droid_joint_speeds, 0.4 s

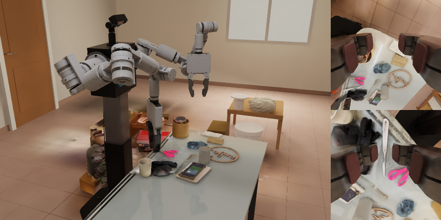R joints -150 -73 -34 105 -65 62 -147, 342 -204 80, -1 0 -100, -61 79 1, 41. L joints -156 -80 122 -91 127 -138 20, 454 322 256, 1 0 -100, 95 32 1, 69. Camera 939 -1681 895, -32 88 -34, 94 34 0

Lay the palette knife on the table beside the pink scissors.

[0.00, 0.00, 0.00, 0.00, 0.00, 0.00, 0.00, 0.60, 0.00, 0.02, -0.01, 0.00, -0.01, 0.00, 0.01, 0.34]
